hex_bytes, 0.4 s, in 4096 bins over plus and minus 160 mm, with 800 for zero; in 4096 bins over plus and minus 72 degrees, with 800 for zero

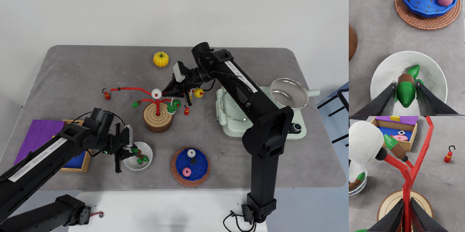R -9 568 389, -81 56 -16, -20 0 98, 8. L -118 665 203, 58 82 6, 13 -2 -99, 19. Camera 770, 4 89 46, 100 -4 0

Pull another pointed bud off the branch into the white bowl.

8008028008017F9801FFF79A81A8D48048007FEDE5
